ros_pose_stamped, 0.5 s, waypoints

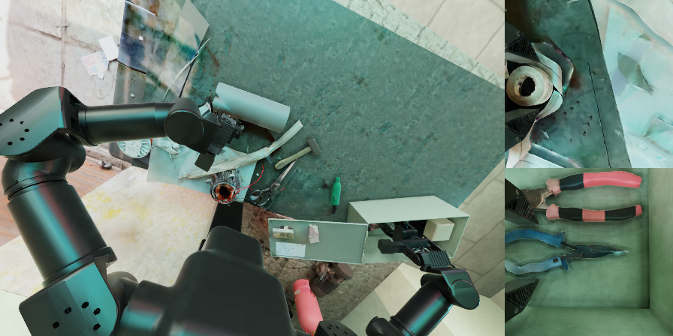R 208 -626 19, 0 0 -100, 86 52 0, 66. L 276 181 26, 0 0 -100, 10 99 0, 56. Camera 408 148 750, -33 -16 -93, 45 -90 0
right_pose: {position: {x: 0.2078, y: -0.6265, z: 0.0195}, orientation: {x: -0.491, y: -0.871, z: 0.002, w: 0.001}}
right_gripper: {position: 0.0658}
left_pose: {position: {x: 0.2763, y: 0.1807, z: 0.0264}, orientation: {x: -0.051, y: -0.999, z: 0.002, w: 0.000}}
left_gripper: {position: 0.0565}

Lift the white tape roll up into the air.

right_pose: {position: {x: 0.2078, y: -0.6265, z: 0.0193}, orientation: {x: -0.491, y: -0.871, z: 0.002, w: 0.000}}
right_gripper: {position: 0.0655}
left_pose: {position: {x: 0.2743, y: 0.1797, z: 0.0212}, orientation: {x: -0.053, y: -0.999, z: 0.001, w: 0.002}}
left_gripper: {position: 0.0555}
